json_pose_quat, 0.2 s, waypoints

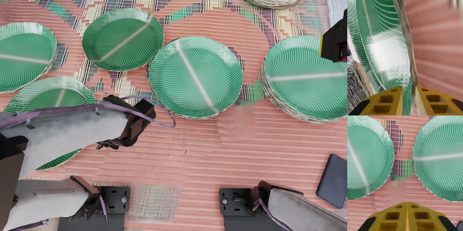R 279 -274 308, 48 0 -88, 1 -100 1, 0. L 191 252 45, 20 76 -61, -18 -59 -79, 12. Camera 57 -7 557, 35 2 -94, 1 -100 -2
{"right": {"position": [0.279, -0.274, 0.308], "rotation": [0.003, 0.969, 0.008, 0.249], "gripper": 0.000}, "left": {"position": [0.191, 0.252, 0.045], "rotation": [0.437, -0.889, 0.127, -0.049], "gripper": 0.012}}

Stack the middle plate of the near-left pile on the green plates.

{"right": {"position": [0.278, -0.275, 0.308]}, "left": {"position": [0.195, 0.253, 0.043], "rotation": [0.433, -0.891, 0.125, -0.059]}}
